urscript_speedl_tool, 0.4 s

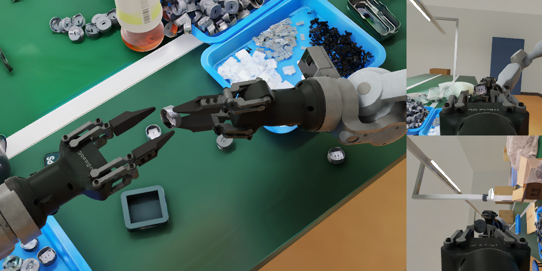R -30 686 457, -93 -25 -25, -24 97 -7, 25. L -58 683 442, 82 -6 57, 56 -7 -82, 43. Camera 954, 0 85 53, 100 0 0

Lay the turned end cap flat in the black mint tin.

speedl(in_tool([0.000, 0.000, -0.001, 0.00, 0.00, 0.00]), a=5) # right
rq_move(208) # right
speedl(in_tool([-0.002, 0.001, 0.008, 0.01, 0.01, 0.00]), a=5) # left
rq_move(202) # left
